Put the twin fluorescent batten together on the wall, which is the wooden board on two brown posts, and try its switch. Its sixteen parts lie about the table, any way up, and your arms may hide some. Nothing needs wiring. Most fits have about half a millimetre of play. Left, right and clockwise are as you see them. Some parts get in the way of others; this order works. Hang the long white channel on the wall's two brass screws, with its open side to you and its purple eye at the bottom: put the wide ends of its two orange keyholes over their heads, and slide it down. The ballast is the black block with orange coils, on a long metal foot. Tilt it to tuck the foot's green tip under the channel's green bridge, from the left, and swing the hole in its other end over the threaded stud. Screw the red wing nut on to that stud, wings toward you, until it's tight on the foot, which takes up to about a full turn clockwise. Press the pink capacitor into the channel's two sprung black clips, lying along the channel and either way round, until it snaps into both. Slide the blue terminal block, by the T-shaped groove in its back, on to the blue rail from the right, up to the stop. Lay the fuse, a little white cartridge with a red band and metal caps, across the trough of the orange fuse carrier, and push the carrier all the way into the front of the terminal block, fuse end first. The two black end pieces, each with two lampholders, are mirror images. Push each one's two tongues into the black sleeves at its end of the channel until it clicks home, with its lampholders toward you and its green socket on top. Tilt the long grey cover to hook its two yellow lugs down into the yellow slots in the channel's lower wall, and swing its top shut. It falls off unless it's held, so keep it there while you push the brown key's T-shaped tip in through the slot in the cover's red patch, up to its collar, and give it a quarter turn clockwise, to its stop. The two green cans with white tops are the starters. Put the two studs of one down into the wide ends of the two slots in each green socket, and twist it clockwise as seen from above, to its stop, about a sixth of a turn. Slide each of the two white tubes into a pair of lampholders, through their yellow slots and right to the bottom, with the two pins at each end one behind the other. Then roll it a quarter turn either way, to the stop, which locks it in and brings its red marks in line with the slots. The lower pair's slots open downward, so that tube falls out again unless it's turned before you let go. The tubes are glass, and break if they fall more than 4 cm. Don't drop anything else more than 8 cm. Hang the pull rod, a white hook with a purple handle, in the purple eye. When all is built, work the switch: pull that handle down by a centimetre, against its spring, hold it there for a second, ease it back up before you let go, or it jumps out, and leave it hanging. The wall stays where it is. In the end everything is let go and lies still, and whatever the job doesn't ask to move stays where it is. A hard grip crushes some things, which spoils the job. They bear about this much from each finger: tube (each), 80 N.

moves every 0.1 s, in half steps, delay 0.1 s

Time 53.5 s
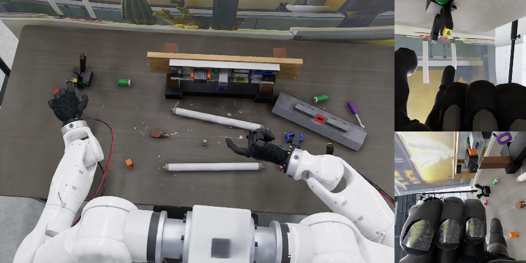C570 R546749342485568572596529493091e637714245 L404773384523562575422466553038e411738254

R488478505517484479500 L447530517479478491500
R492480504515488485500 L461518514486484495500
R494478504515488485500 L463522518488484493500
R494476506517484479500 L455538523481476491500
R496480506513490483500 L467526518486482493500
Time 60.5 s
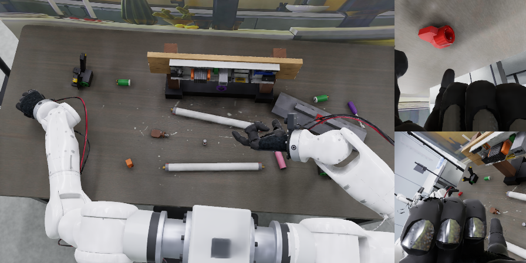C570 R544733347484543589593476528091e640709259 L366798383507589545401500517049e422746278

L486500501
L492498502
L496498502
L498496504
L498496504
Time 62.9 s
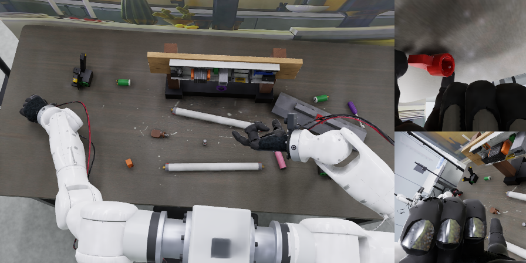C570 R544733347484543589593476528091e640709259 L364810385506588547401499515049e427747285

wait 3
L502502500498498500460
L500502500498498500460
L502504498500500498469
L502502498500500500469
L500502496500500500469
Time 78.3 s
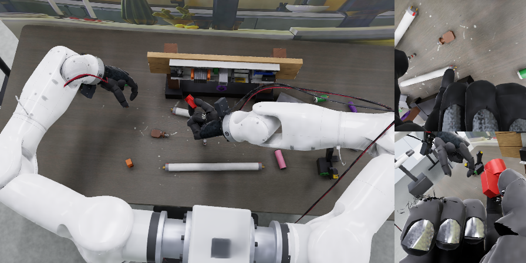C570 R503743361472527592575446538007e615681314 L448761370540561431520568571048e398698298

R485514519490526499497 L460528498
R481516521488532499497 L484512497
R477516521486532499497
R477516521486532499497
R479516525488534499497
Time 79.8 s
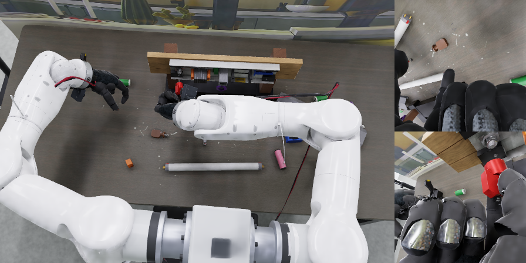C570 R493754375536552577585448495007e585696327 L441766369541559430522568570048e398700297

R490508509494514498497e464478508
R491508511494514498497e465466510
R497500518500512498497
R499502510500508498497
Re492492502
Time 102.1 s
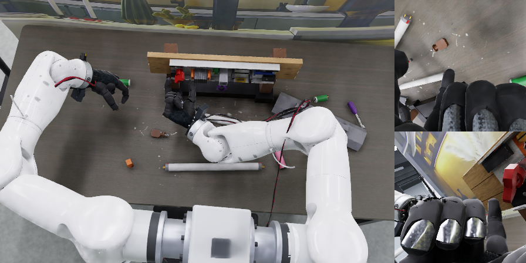C570 R491754385514487598599492485054e581705326 L441766369541559430522568570049e398700297

R496492492494502464500e508462508
R498492492492502466500
R494490492494502466500
R490490493496502466500
R489492491496502464500
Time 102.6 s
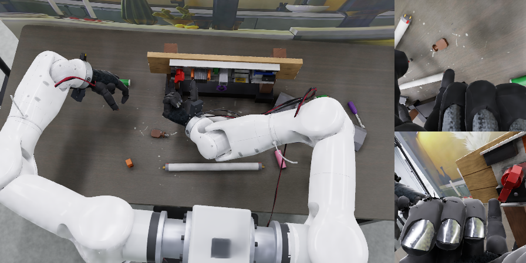C570 R491753385514488598588457483054e580694328 L441766369541559430522568570049e398700297

R489492491494504464500
R489492491496504464500
R488492493496502466500
R490494493496504466500
R492494496499502480500
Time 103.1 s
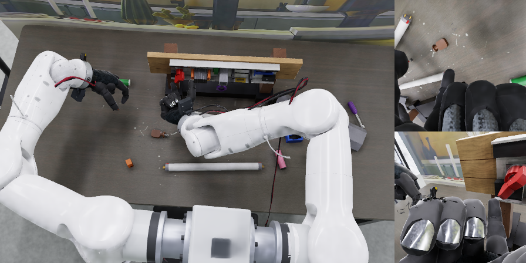C570 R490753383515489598569430481054e574686329 L441766369541559430522568570049e398700297

R492494496502498494500
hold
R500502496
R500502496
R498502496
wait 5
R500500508498500500495
R501500514498500500495
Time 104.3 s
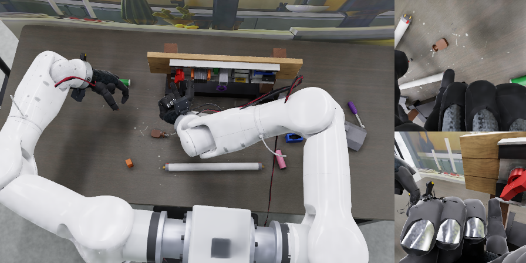C570 R489753383514488598567428482054e571683329 L441765369541559430522568570049e398700297

R501498518
R501500516
R501500516
R503500518500500498500
R501500512e490488499
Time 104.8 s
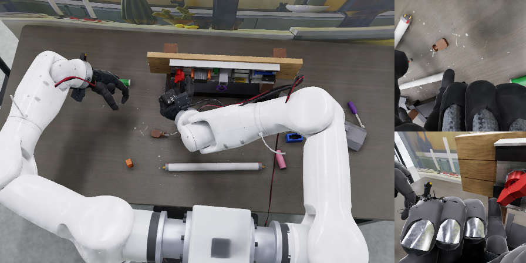C570 R490753387514489598567428482051e571683329 L441765369541559430522568570049e398700297

R500498506
hold
hold
hold
R500500502500500502460
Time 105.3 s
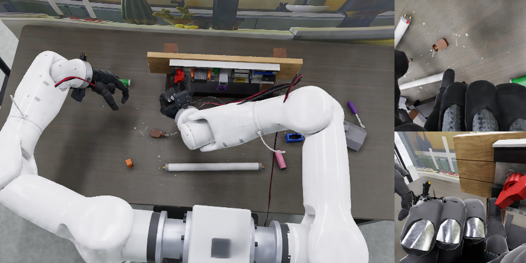C570 R490753388513488598566427482051e570681329 L441765369541559430522568570049e398700297

R500500502500500500460
R500500502500502500467
R500500502500502500467
R500500502500500500467
hold
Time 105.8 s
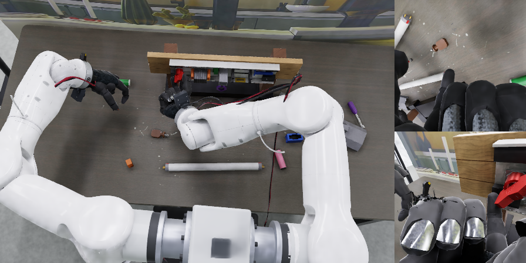C570 R490753388514489598566427482037e570682329 L441765369541559430522568570049e398700297

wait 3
R500498504495506514490
R498496506488512529490
R500496504490508539490
R502498504496504540490
R504500502500502540490
R504500502500502540490
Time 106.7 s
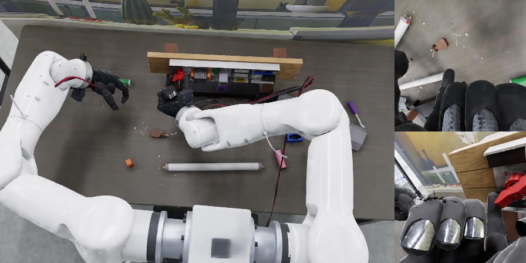C570 R490752388520499598585450482037e577689329 L441765369541559430522568570049e398700297

R504500502500500540490
R506502502500500540490
R506502502500502540490
R504502502500502540490
R504502502500502540490
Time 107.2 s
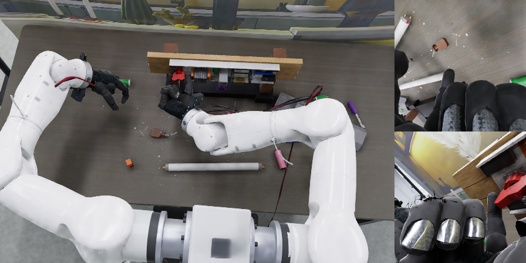C570 R490751388519504598596480482037e583698327 L441765369541559430522568570049e398700297

R504502502500500540490e517554485
R504502502500500540490e513554483
R506502502499502542490
R504504502500502540490
R504504502500502540490
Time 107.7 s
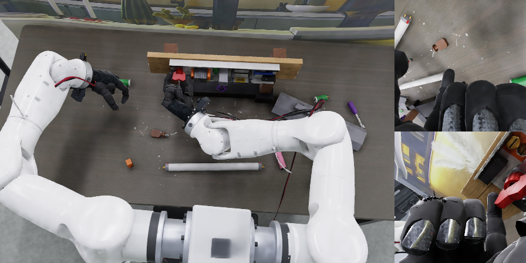C570 R491751388516510598597516482037e586710324 L441765369541559430522568570049e398700297

R504504502500502540490
R504504500500502540490
R504504500500502540490
R504506502500502540490
R504506502500502528469
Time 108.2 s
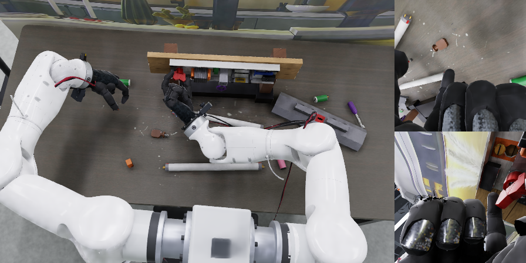C570 R492751388512513598585550483034e583720320 L441765369541559430522568570049e398700297

R504506502499502516471
R502500502498500508472
R502500502498502504472
R502500502500502502473e502510494
hold
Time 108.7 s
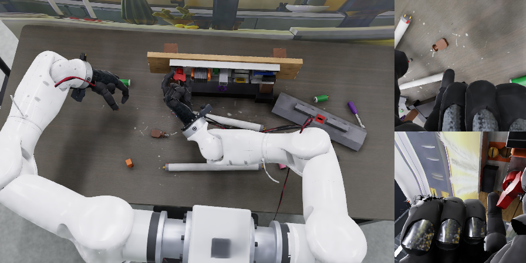C570 R492752388511514598579559483031e581724318 L441765369541559430522568570049e398700297

hold
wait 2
R502504500
R502506500
R500506500
R500504500
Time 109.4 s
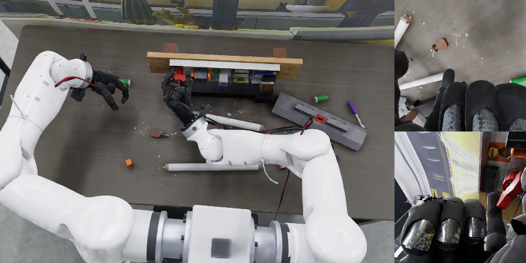C570 R492752388511514598579559483031e581725317 L441765369541559430522568570049e398700297

R502504500
R502504500
R502504500
R502504500
R500504500
R502504500
R502504500498500500519
R502504500498500500519
R502504500498500500515
hold
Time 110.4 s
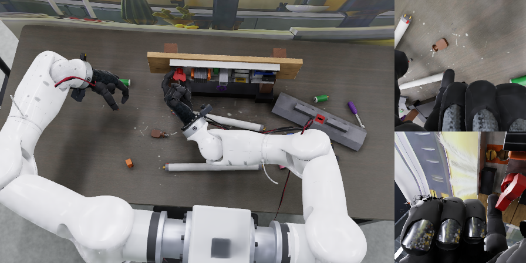C570 R493752388511515598579559482044e581725317 L441765369541559430522568570049e398700297

R496502498
hold
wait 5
R490504471
R483510443
R475518425498496500500
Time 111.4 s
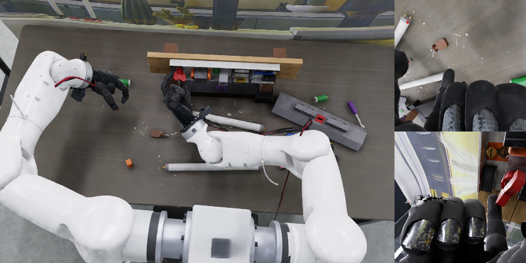C570 R491753383512515598579559482044e582725317 L441765369541559430522568570049e398700297

R483512453
R518516469488492495500
R548522469479488491500
R550520473481490491500
R546518473481488491500e575478487
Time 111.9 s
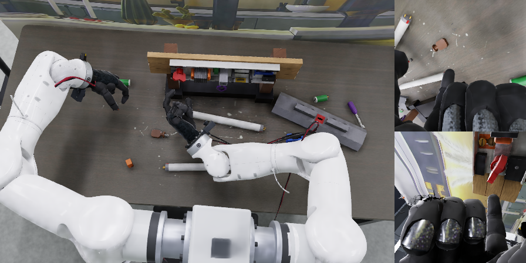C570 R496759374506526596582553481044e591724315 L441765369541559430522568570049e398700297

R554520471477484491500e583472481
R557518479481490491500
R551514477481488491500
R554520473477484491500
R553516481484488493500
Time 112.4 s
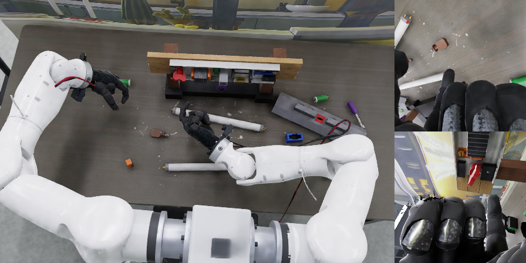C570 R507765367498543590588543482044e607717312 L441765369541559430522568570049e398700297

R553514479483488491500
R556520473477486489500
R553516481481490491500e552468467
R551516479483488491500e550472463
R557520475479486491500
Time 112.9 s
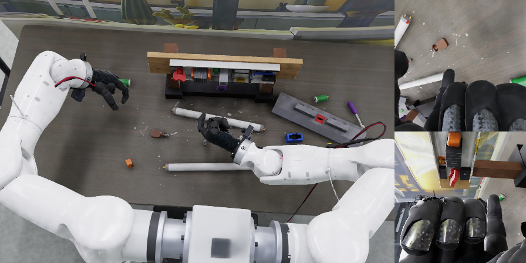C570 R520770361491558581593533486044e621708305 L441765369541559430522568570049e398700297

R555518483481490491500
R553516481481490491500
R557520477479486491500
R553518483483490491500
R555518485481490491500
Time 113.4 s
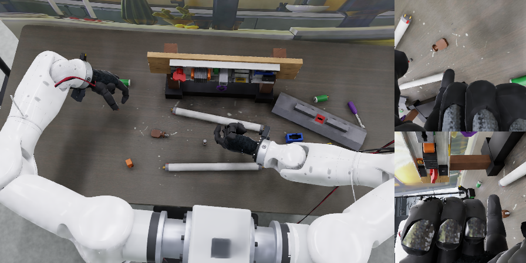C570 R535776355488574566597523492044e631699295 L441765369541559430522568570049e398700297

R559522476477486489500
R557520485483490489500
R555520485483490491500e518490469
R559522478479488489500e516492469
R555518487481492491500
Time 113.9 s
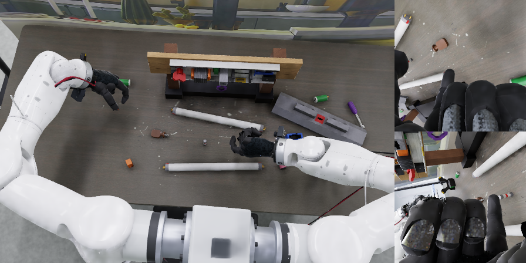C570 R546782348487585550599515500044e635695289 L441765369541559430522568570049e398700297

R553518487481490491500
R561524480479486489500
R555522485483490491500
R555520485481490491500
R559524478477488489500
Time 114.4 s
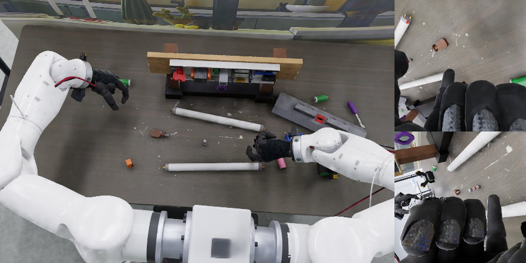C570 R560788342489595531599508510044e637693286 L441765369541559430522568570049e398700297

R555522487483490489500
R553522483481490491500
R553522481479488491500
R551522485483490491500
R530512494492494492500e498508502
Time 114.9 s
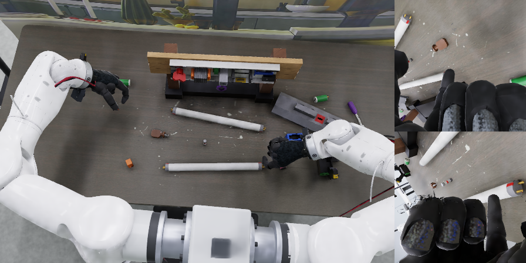C570 R572793337494599514598503518044e636692288 L441765369541559430522568570049e398700297

R526510492492494494500e498508502
R523510491490494497500
R528512492492496494500
R521510491494496494500
R518508493494496496500
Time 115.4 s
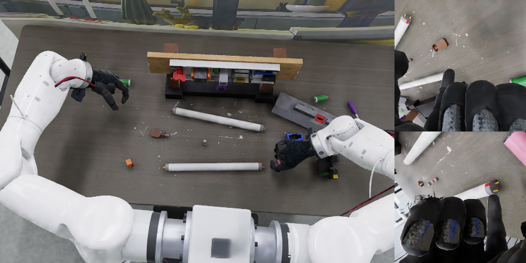C570 R579796334498600506597501523044e635693290 L441765369541559430522568570049e398700297

R514508495494496498500
R514508495494496496500
R514508493494498496500
R514506493496498498500
R510504495
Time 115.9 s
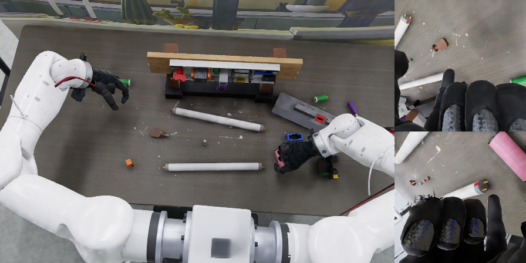C570 R582797333500600501597500526044e634693291 L441765369541559430522568570049e398700297

R506504498
hold
hold
hold
hold
R498518508500500498488
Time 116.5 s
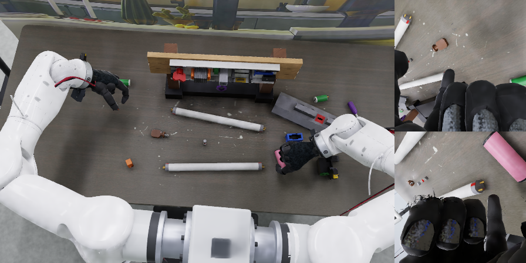C570 R583798333500600500597500526044e634694292 L441765369541559430522568570049e398700297

R495532514500500498488
R495536514500500500495
R499522510
R500516508
R499516510
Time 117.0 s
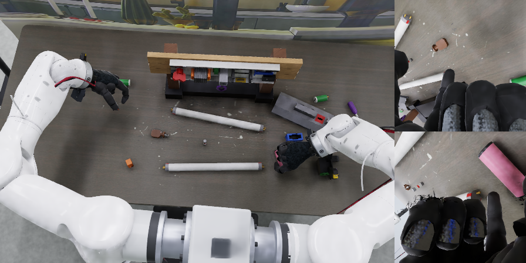C570 R582804335500600500596500527034e631697296 L441765369541559430522568570049e398700297

R496516508
R498514506
R498514508
R498514508
R496514506
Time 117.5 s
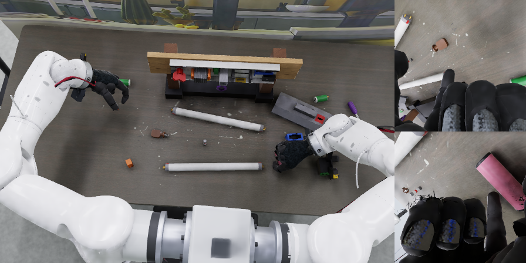C570 R582808337500600500596500527034e629700298 L441765369541559430522568570049e398700297

R498508504
R498502504
R500500502
R498500502
R498500502
R500500502500502498467
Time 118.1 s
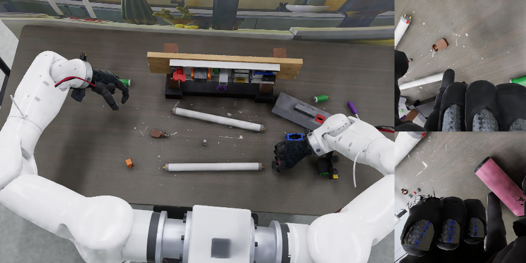C570 R582809337500600500596500527034e628701299 L441765369541559430522568570049e398700297

R500500502500502498467
R498500500500500500488
R500500502500500500488
R500500502500500500488
R500482500
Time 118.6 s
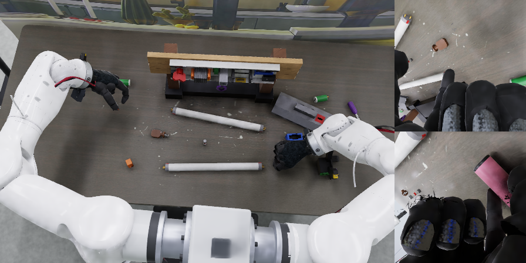C570 R582809338501600500597499526016e628700299 L441765369541559430522568570049e398700297

R500464500
R500454502
R500456500
R500474500
R500490498
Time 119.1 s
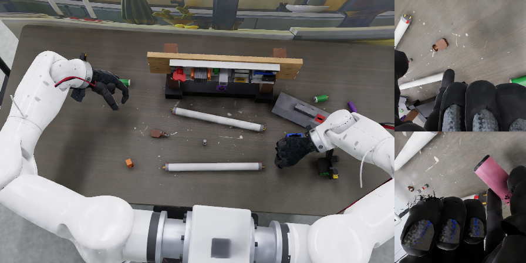C570 R581800338500600500597499526016e631696297 L441765369541559430522568570049e398700297

R502500496
hold
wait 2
R489486513510490491490
R475472526519482483490
R462458534523478483490
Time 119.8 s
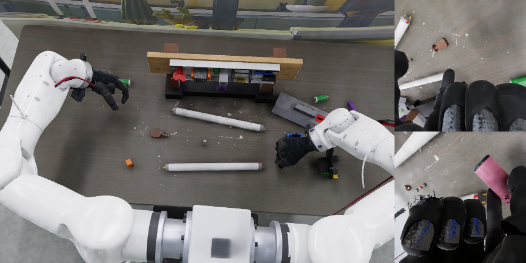C570 R580798340507600507594491532016e631693297 L441765369541559430522568570049e398700297

R462460532523476485490
R464460532523476483490
R464462530523476483490
R462460530525476482490
R464462530525476482490
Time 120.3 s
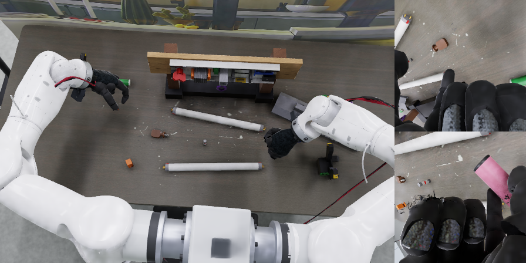C570 R573790347519594527584470545016e629686300 L441765369541559430522568570049e398700297

R464462530523476483490
R464462530523476483490
R464460532523476483490
R464460530523476481490
R464462532525476480490
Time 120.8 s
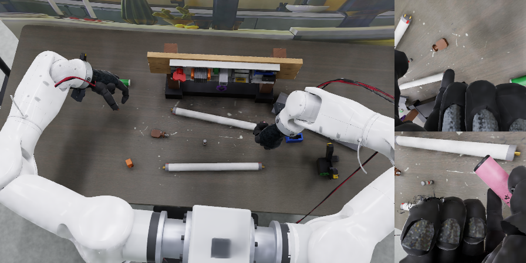C570 R565781355526583550567447552016e625679305 L441765369541559430522568570049e398700297

R462462530525476482490e475482522
R464462530523476483490e475482520
R462462530523476483490
R464462530525476482490
R464462530525476482490
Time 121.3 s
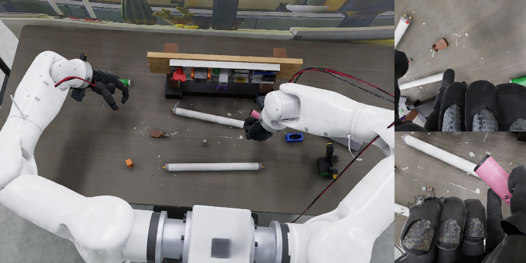C570 R557772363526565572545426550016e618673310 L441765369541559430522568570049e398700297

R466464528523478481490
R466464528523478481490
R466464530523476481490
R468464530523476481490
R468464530523476481490
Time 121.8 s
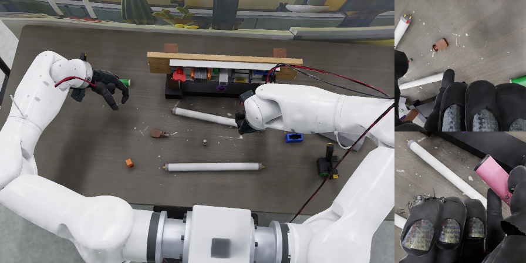C570 R549763371519544588522411540016e608666315 L441765369541559430522568570049e398700297

R468466528523476481490
R468466528523478481490
R468466528523478481490
R479478517515486489490
R494492506506494498490
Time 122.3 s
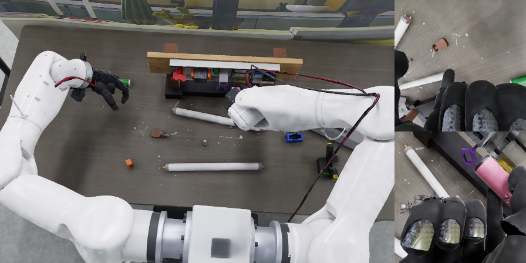C570 R542755378507524597500403524016e598660318 L441765369541559430522568570049e398700297

R500500500
hold
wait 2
R498500508
R501500516
R501500518
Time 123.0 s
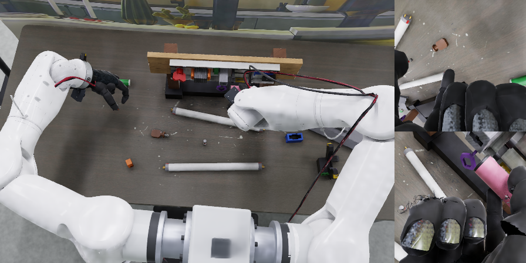C570 R541754379505522597500402522016e597659318 L441765369541559430522568570049e398700297

R503502510
R500504508e484490501
R501504512e482488501
R503498518
R503498516500502500490
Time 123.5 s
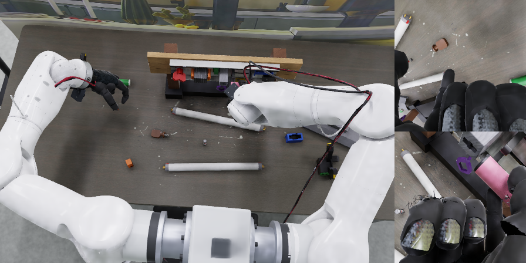C570 R541754382505522597499403522016e594658319 L441765369541559430522568570049e398700297

R500500508
hold
hold
hold
R500502504
R500500508
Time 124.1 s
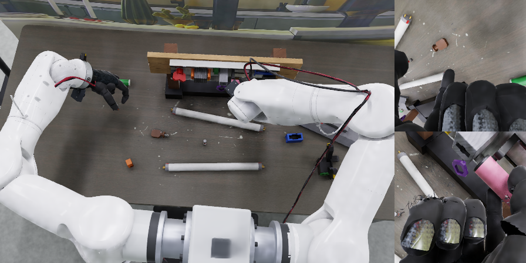C570 R542754384506522597500403522016e594658319 L441765369541559430522568570049e398700297

R501500512
R503500512
R503500514
R503498514
R503498514
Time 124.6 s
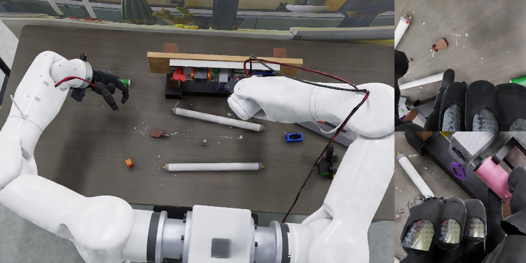C570 R542754386505523597500403523016e593659319 L441765369541559430522568570049e398700297

R503498514
R503500516
R505502514
R505502512e490494501
R503500512e488492501
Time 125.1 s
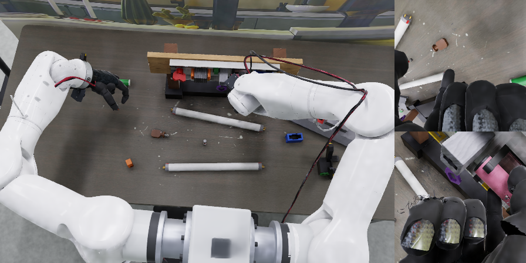C570 R542754389505523597500403523016e592659320 L441765369541559430522568570049e398700297

R505498510
R505496510
R505496510
R505496510
R505496510
R505496510
R505496510
R505494510
R504494506
R504496504
R504496504
R504496504
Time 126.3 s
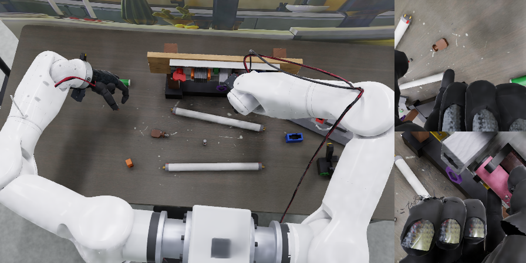C570 R541755389505523597500403523016e591658320 L441765369541559430522568570049e398700297

R504496504
R504496504
R504498504
R504498504
R504498504
R504498504
R504498504500502500519
R504498504500502500519
R504498504500502500514
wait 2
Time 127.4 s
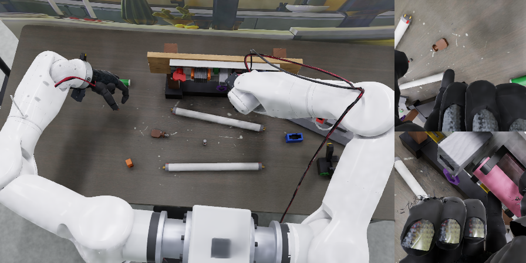C570 R542754390506523597500403523029e592658319 L441765369541559430522568570049e398700297

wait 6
R510492473
R521486447
R524486430498500502500
R515492451
R512494471491510511500
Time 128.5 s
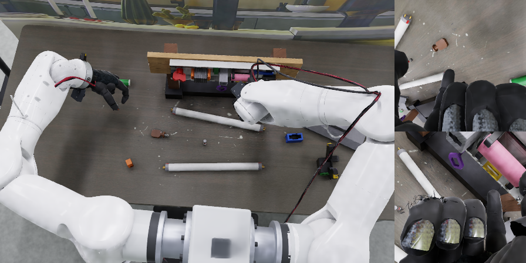C570 R546752380507524597501403524029e597655316 L441765369541559430522568570049e398700297

R513494479483520519500
R513492483479522523500
R511492489479522525500
R513494491479524523500
R513496489479524523500
